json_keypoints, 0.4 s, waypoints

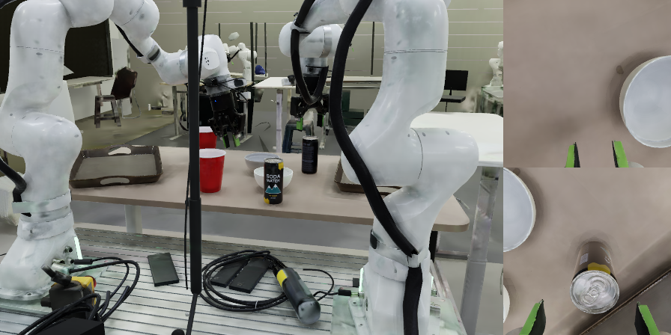R 535 -169 152, 0 0 -100, 71 -70 0, 80. L 506 82 94, -2 -22 -97, -28 -93 22, 32. Camera -883 -301 429, 94 21 -28, 22 -98 0
{"right": {"points": [535.5, -169.4, 272.3, 499.9, -134.4, 152.4, 570.8, -204.3, 152.3]}, "left": {"points": [508.5, 108.4, 211.4, 498.4, 57.5, 100.2, 513.0, 105.8, 88.8]}}

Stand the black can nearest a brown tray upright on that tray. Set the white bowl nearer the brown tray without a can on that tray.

{"right": {"points": [536.8, -169.8, 270.8, 500.7, -134.8, 150.8, 572.0, -205.2, 150.7]}, "left": {"points": [517.7, 66.0, 207.9, 506.1, 14.4, 97.1, 520.3, 63.2, 85.2]}}
